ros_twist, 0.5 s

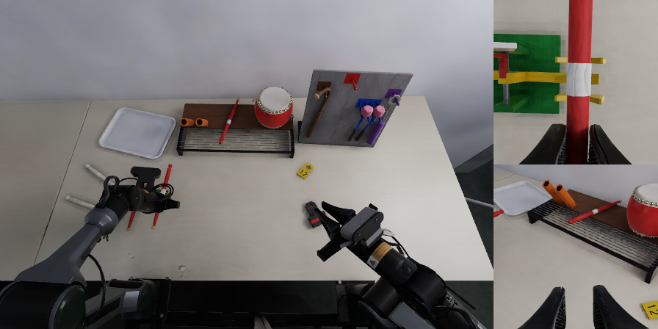R 178 -160 267, 73 59 -35, 63 -77 0, 17. L 250 289 94, 26 -2 -96, -10 -100 -1, 12. Camera 0 0 850, 45 3 -89, 2 -100 -2

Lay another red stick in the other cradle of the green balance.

right_twist: {linear: {x: 0.000, y: 0.000, z: 0.000}, angular: {x: 0.00, y: 0.00, z: 0.00}}
right_gripper: {position: 0.016}
left_twist: {linear: {x: -0.002, y: 0.000, z: -0.037}, angular: {x: 0.00, y: 0.00, z: 0.00}}
left_gripper: {position: 0.000}
